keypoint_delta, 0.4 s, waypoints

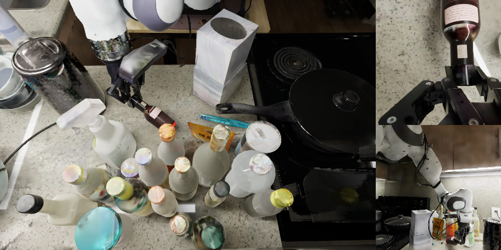R -160 516 340, 8 98 -18, -49 -12 -86, 33. Camera 592, 0 90 45, 100 0 0

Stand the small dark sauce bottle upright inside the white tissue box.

R536454474448499516479511574
